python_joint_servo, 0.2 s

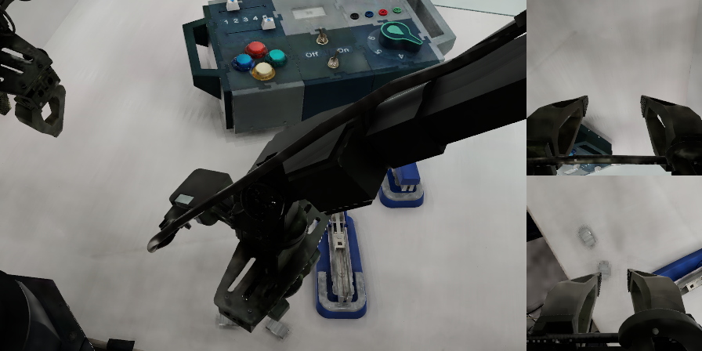R joints 68 21 27 -1 41 6, 126 48 49, 0 0 -100, 89 -46 1, 30. L joints 15 -17 50 -8 47 40, 253 338 163, 18 -5 -98, 33 94 2, 68. Camera -104 37 567, 60 7 -80, 11 -99 0
right.servo_j([1.188, 0.374, 0.478, -0.015, 0.713, 0.105])
right.gripper.move(0.030)
left.servo_j([0.265, -0.289, 0.873, -0.145, 0.829, 0.690])
left.gripper.move(0.068)

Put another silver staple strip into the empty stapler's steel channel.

right.servo_j([1.212, 0.405, 0.500, -0.017, 0.659, 0.132])
